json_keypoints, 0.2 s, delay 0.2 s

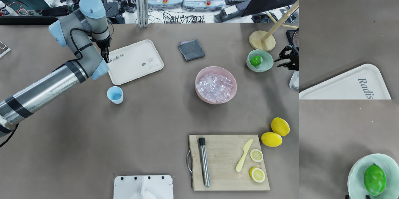R 632 -687 113, 25 17 -95, 79 54 30, 26. L 700 169 113, 10 7 -99, 100 0 10, 88. Camera 198 -31 823, 34 -1 -94, -2 -100 0
{"right": {"points": [602.2, -707.3, 227.5, 614.1, -699.3, 106.2, 650.5, -674.6, 120.1]}, "left": {"points": [688.0, 160.5, 231.8, 753.4, 168.9, 118.0, 646.3, 168.6, 107.3]}}

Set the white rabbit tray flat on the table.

{"right": {"points": [602.2, -707.3, 227.5, 614.2, -699.3, 106.2, 650.4, -674.7, 120.1]}, "left": {"points": [647.2, 53.9, 212.0, 710.3, 74.8, 98.6, 607.7, 44.4, 86.9]}}
